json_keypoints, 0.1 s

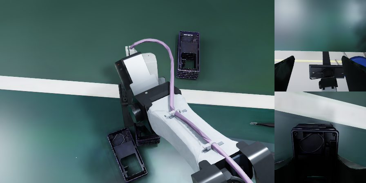R 381 -27 35, 44 8 -89, 20 -98 2, 55. L 273 280 310, 43 1 -90, 1 -100 -1, 87. Camera 69 -33 809, 44 3 -90, 7 -100 0
{"right": {"points": [327.3, -36.3, 142.0, 373.0, 9.6, 34.2, 388.3, -64.0, 35.6]}, "left": {"points": [221.7, 278.5, 418.7, 273.7, 226.4, 309.9, 272.8, 333.4, 310.8]}}

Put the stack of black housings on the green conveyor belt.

{"right": {"points": [330.5, -35.6, 158.0, 380.6, 10.0, 52.9, 394.9, -58.5, 53.3]}, "left": {"points": [221.6, 278.5, 418.9, 273.6, 226.3, 310.1, 272.8, 333.3, 311.0]}}
